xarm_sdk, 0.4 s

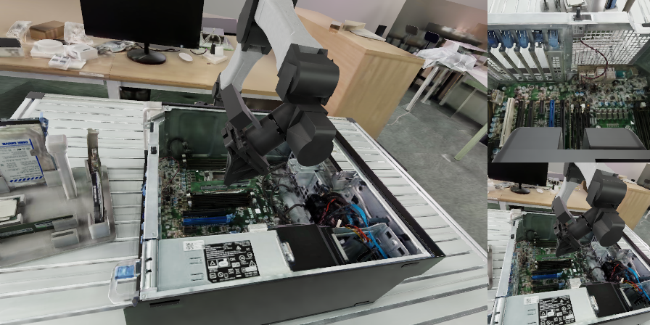R 398 159 111, 34 -58 -74, -87 -50 0, 0. Camera 764 221 464, -77 -10 -62, -29 93 22
arm.set_servo_cartesian([397.9, 158.9, 110.8, -179.8, -42.0, -60.1])
arm.set_gripper_position(0)

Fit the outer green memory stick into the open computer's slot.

arm.set_servo_cartesian([394.3, 160.1, 90.5, -181.5, -41.7, -58.5])
